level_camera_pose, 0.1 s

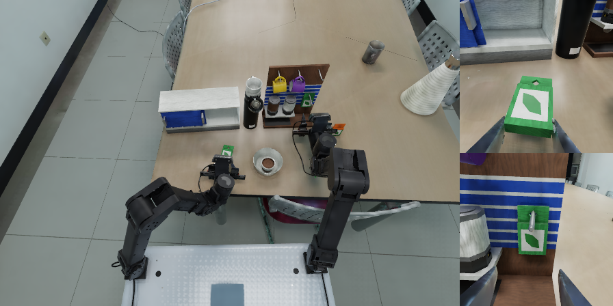R 319 806 636, -2 1 100, 100 0 2, 56. L -37 868 465, 9 28 96, 99 3 -10, 44. Camera 921, -2 87 50, 100 2 0
R580702409498501600600500502056 L491717366509528596599503490044

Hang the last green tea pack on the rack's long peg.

L495720354514531594599500485030
